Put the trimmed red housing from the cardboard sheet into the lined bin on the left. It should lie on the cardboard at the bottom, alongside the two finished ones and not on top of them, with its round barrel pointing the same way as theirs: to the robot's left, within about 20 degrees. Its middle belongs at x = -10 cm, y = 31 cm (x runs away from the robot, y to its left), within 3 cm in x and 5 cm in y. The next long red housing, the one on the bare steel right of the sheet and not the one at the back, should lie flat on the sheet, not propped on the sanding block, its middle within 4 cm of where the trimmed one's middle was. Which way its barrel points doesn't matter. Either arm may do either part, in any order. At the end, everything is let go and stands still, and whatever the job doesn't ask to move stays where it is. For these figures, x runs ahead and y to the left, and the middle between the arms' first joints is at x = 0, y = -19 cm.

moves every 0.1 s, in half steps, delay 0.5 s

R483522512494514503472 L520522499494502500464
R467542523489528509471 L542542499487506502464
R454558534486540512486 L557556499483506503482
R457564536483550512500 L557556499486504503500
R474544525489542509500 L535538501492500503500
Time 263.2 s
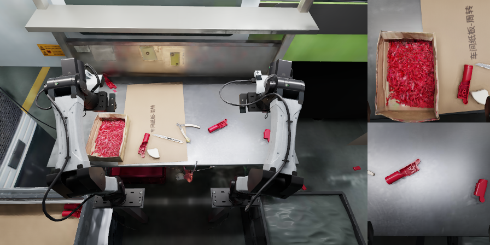C558 R567659368500588547600499502098 L424661367500590544600500498098

R475544526490544507500 L533540501490498504500
R470548529492546509500 L538546503489500506500
R472540523493538507500 L533540501489500503500
R474548522490540507500 L531546502489500503500
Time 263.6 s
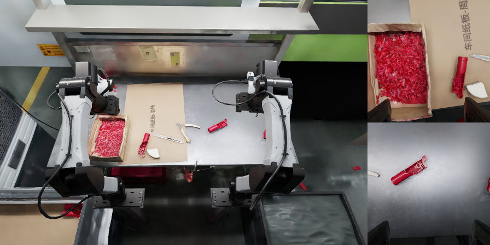C558 R559668372501592538599503490070 L432670366503594535600500492062

R470552526490544507500 L537552505489502503500
R474544522493536507500 L531544502489502503500
R474552522490538507500 L533550501486502503500
R469556523490542507500 L534556502489502503500
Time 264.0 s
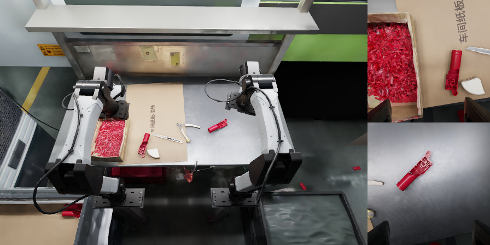C558 R555675375504595532596505473070 L438676365502596529600501490062

R474546522492534506500 L528546502492502503500
R475556518489538509500 L527554501489502503500
R474560522490542510500 L531560502487504505500
R475550515492534509500 L525550499489504503500
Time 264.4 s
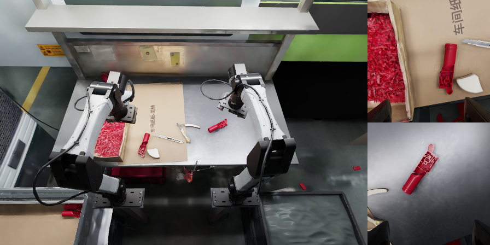C558 R551684378506597524590506456070 L443684365501598522599501488062

R472560512488536510500 L524556498486504503500
R471564513489538512500 L523560502487504502500
R472554512490532510500 L521552501489504503500
R475564506489534512500 L520560497486504503500
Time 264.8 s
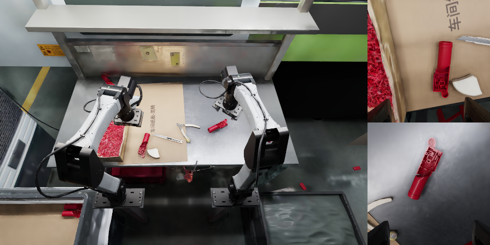C558 R548693382506598517578505438070 L449694365500599515599502485062

R473568511489538514500 L520566499487506502500
R478556506489532512500 L516554498489506500500
R482560502490522507500 L514556494492504500500
R485556505497514506500 L514552500
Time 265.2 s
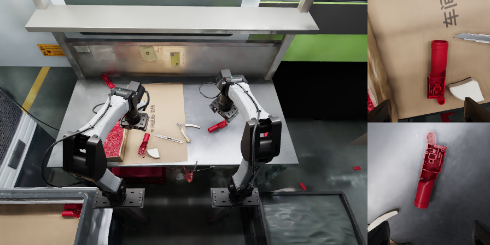C558 R545704383505600508566502425070 L452704365499600506598502482062

R486556503499508504500 L514554497
R487554499497504503500 L510550493
R487544499 L508542497
R487538499 L508534497
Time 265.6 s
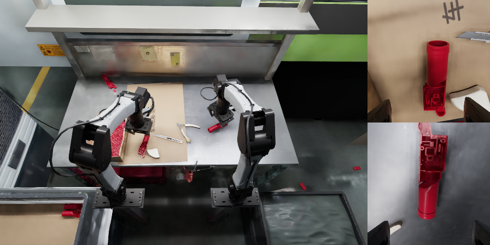C558 R543712384502600503555501416070 L453713365497600501598503481062

R487532499 L508530497
R489524500 L508522497
R489522500 L507518498
R489520500 L507518498
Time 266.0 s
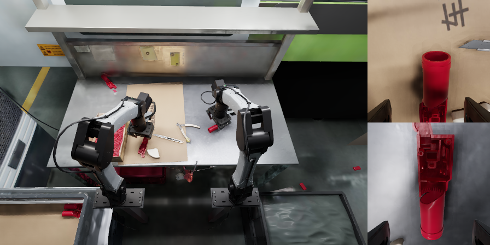C558 R543721385502600503550502414070 L454721365497600501598503480062

R489524500 L507520498
R489524500 L507522498
R489522500 L507518498
R489514500 L507512498
